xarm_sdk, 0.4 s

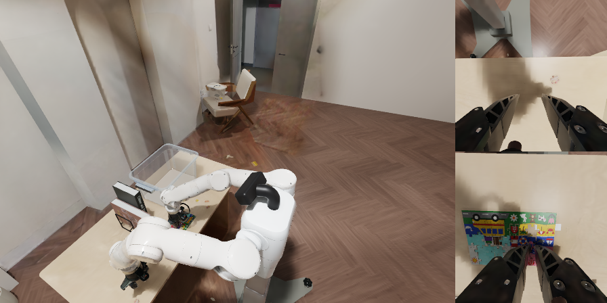R 509 26 15, 1 0 -100, -10 99 0, 13. L 420 361 72, 0 0 -100, -8 100 0, 39. Camera -158 501 1169, 43 -67 -61, -84 -54 0
right.set_servo_cartesian([508.6, 25.5, 14.5, -179.8, 0.6, -174.2])
right.set_gripper_position(131)
left.set_servo_cartesian([419.6, 360.7, 72.3, 180.0, 0.1, -175.4])
left.set_gripper_position(386)

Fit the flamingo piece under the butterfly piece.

right.set_servo_cartesian([509.2, 27.0, 16.3, -180.0, 0.6, -174.2])
right.set_gripper_position(101)
left.set_servo_cartesian([419.4, 360.4, 72.1, 179.9, 0.1, -175.3])
left.set_gripper_position(393)
